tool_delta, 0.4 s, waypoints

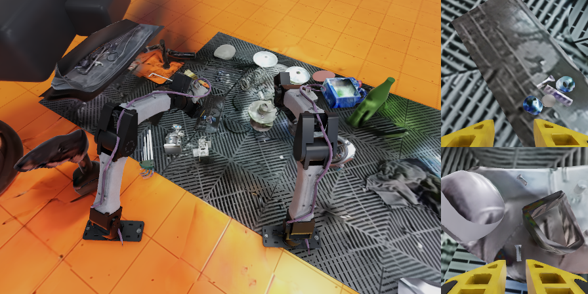R 348 742 648, 61 72 31, 40 6 -92, 14. L -84 777 693, 41 79 46, 72 3 -70, 29. Camera 848, 2 84 54, 100 -2 0

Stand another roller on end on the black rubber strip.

R500500500500500500499 L514553538487481513499
